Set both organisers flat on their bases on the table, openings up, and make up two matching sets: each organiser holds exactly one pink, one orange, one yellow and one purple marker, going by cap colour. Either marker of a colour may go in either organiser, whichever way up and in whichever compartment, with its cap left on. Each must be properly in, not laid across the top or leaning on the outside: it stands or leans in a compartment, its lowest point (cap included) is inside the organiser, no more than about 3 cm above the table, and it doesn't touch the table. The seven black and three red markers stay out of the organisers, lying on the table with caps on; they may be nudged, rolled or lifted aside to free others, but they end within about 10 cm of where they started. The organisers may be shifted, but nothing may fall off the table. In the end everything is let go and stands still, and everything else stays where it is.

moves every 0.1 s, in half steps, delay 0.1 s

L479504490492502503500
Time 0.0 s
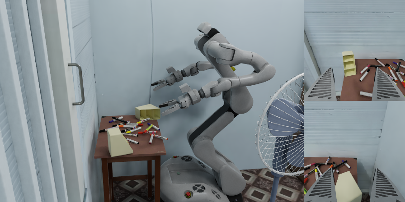C519 R500653765409540489488500599119e660596763 L512650638408538491491501600119e673594652

L458510481483504506500
L442520474475506509460
L436528473471508511460
L446520480477506510460
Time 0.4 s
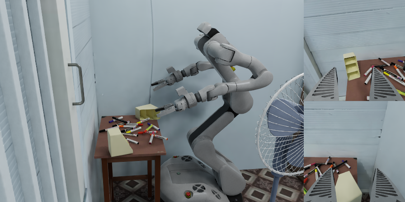C519 R500653765409540489488500599119e660596763 L504654634406534490494513599088e669603648

L446520480475506509460
L442526478469508511460
L454520483475506509483
L453518485473506509500
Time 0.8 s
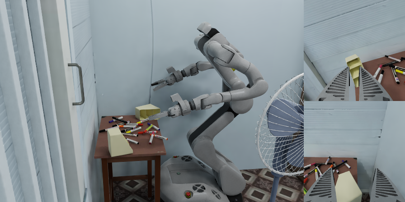C519 R500653765409540489488500599119e660596763 L495660630404526488496531595027e660614641

L448526480467508511500
L444530480463510510500
L446524482461510510500
L449520485461510510500
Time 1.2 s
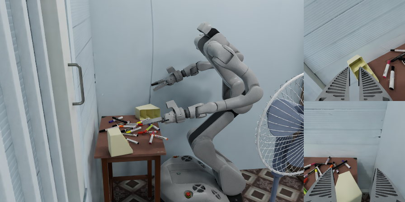C519 R500653765409540489488500599119e660596763 L484666625402517488499555583026e650622633

L453518487461510510500
L457516489461510508500
L461514492461510508500
L463510492461510506500
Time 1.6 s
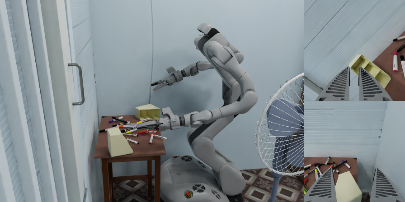C519 R500653765409540489488500599119e660596763 L477670622401510490500574568026e641627627

L465510492461510506500
L468506495459510506500
L470508497459510506500
L472504497461510506500
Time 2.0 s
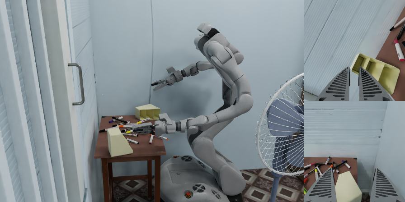C519 R500653765409540489488500599119e660596763 L471673621400504495501590544026e633628621

L472504495461512504500
L474502497461512504500
L476502499461510504500
L484500498476506501500
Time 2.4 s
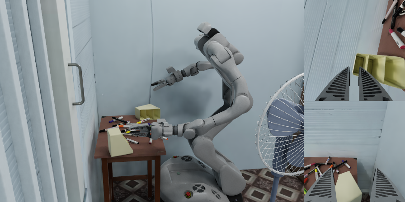C519 R500653765409540489488500599119e660596763 L467674621400500502501598518026e626628615

L487498493486502501500
L488500497490502501500
L486502497490502501500
L486500497490502501500
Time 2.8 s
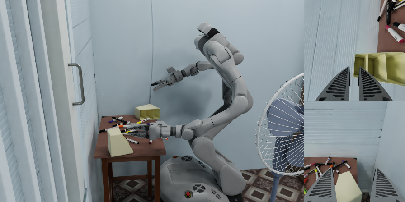C519 R500653765409540489488500599119e660596763 L464674621400500505501600508026e623628613

L486498497488502501500
L486498497488502501500
L490500497494502501500
L494500497
